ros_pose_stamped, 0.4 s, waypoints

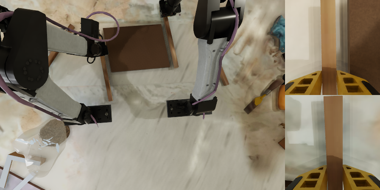R 515 -182 29, 22 4 -97, 13 -99 -1, 19. L 335 185 36, 37 5 -93, 13 -99 0, 19. Camera 57 3 673, 3 -4 -100, -7 -100 4
right_pose: {position: {x: 0.5148, y: -0.1818, z: 0.0286}, orientation: {x: -0.991, y: -0.064, z: -0.113, w: 0.014}}
right_gripper: {position: 0.0188}
left_pose: {position: {x: 0.3347, y: 0.1854, z: 0.0361}, orientation: {x: -0.979, y: -0.064, z: -0.191, w: 0.011}}
left_gripper: {position: 0.0188}

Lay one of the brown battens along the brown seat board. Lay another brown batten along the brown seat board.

right_pose: {position: {x: 0.5207, y: -0.1714, z: 0.0252}, orientation: {x: -0.990, y: -0.064, z: -0.123, w: 0.009}}
right_gripper: {position: 0.0000}
left_pose: {position: {x: 0.3439, y: 0.1793, z: 0.0358}, orientation: {x: -0.978, y: -0.063, z: -0.198, w: 0.011}}
left_gripper: {position: 0.0000}
